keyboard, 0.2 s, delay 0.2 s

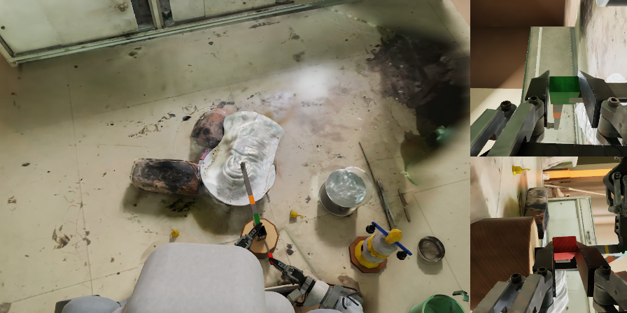R 149 1355 277, -82 0 57, 0 -100 0, 20. L 99 1239 364, 64 -1 77, 0 100 1, 27. Camera 1476, 1 89 45, 100 -2 0

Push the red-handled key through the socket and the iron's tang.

R> x20 L> d4 f2 s3 x27
